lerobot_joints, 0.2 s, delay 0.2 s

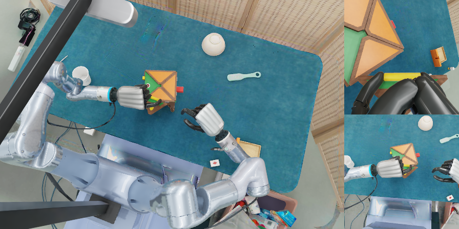R joints 33 -90 -2 -50 -119 109 32, 295 -136 266, -26 89 -36, 36 44 82, 27, tips -21 90 117, -41 112 145, -39 76 93, -50 75 74, -64 75 60. L joints -70 -95 30 -70 94 105 42, 336 -3 235, 33 -61 -72, -22 -79 57, 51, tips 14 88 129, 34 127 151, 30 72 85, 43 78 70, 57 75 56. Camera 7 -193 1224, 28 10 -95, 34 -94 0
{"right_j1.pos": 32.8, "right_j2.pos": -89.8, "right_j3.pos": -1.6, "right_j4.pos": -50.4, "right_j5.pos": -118.6, "right_j6.pos": 108.6, "right_j7.pos": 32.3, "right_grip.pos": 26, "right_thumb_x.pos": -21.0, "right_thumb_y.pos": 90.2, "right_thumb_z.pos": 117.1, "right_index_x.pos": -41.0, "right_index_y.pos": 112.0, "right_index_z.pos": 144.8, "right_middle_x.pos": -39.1, "right_middle_y.pos": 75.8, "right_middle_z.pos": 92.5, "right_ring_x.pos": -50.4, "right_ring_y.pos": 75.3, "right_ring_z.pos": 73.7, "right_little_x.pos": -64.1, "right_little_y.pos": 74.9, "right_little_z.pos": 59.6, "left_j1.pos": -70.5, "left_j2.pos": -94.9, "left_j3.pos": 29.9, "left_j4.pos": -69.9, "left_j5.pos": 94.0, "left_j6.pos": 105.2, "left_j7.pos": 42.4, "left_grip.pos": 48, "left_thumb_x.pos": 13.6, "left_thumb_y.pos": 88.4, "left_thumb_z.pos": 129.0, "left_index_x.pos": 34.0, "left_index_y.pos": 127.4, "left_index_z.pos": 151.1, "left_middle_x.pos": 29.7, "left_middle_y.pos": 71.6, "left_middle_z.pos": 85.2, "left_ring_x.pos": 42.6, "left_ring_y.pos": 78.5, "left_ring_z.pos": 69.8, "left_little_x.pos": 56.5, "left_little_y.pos": 74.9, "left_little_z.pos": 56.3}

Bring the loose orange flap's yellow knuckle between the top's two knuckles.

{"right_j1.pos": 32.7, "right_j2.pos": -89.8, "right_j3.pos": -1.6, "right_j4.pos": -50.4, "right_j5.pos": -118.7, "right_j6.pos": 108.5, "right_j7.pos": 32.4, "right_grip.pos": 30, "right_thumb_x.pos": -20.9, "right_thumb_y.pos": 90.3, "right_thumb_z.pos": 116.8, "right_index_x.pos": -41.0, "right_index_y.pos": 111.7, "right_index_z.pos": 144.7, "right_middle_x.pos": -39.0, "right_middle_y.pos": 75.8, "right_middle_z.pos": 92.5, "right_ring_x.pos": -50.4, "right_ring_y.pos": 75.3, "right_ring_z.pos": 73.7, "right_little_x.pos": -64.1, "right_little_y.pos": 74.9, "right_little_z.pos": 59.6, "left_j1.pos": -74.9, "left_j2.pos": -101.4, "left_j3.pos": 27.3, "left_j4.pos": -57.8, "left_j5.pos": 96.7, "left_j6.pos": 105.8, "left_j7.pos": 37.6, "left_grip.pos": 3, "left_thumb_x.pos": 13.7, "left_thumb_y.pos": 88.3, "left_thumb_z.pos": 129.2, "left_index_x.pos": 34.0, "left_index_y.pos": 127.3, "left_index_z.pos": 151.1, "left_middle_x.pos": 29.7, "left_middle_y.pos": 71.6, "left_middle_z.pos": 85.2, "left_ring_x.pos": 42.5, "left_ring_y.pos": 78.5, "left_ring_z.pos": 69.7, "left_little_x.pos": 56.5, "left_little_y.pos": 74.9, "left_little_z.pos": 56.3}
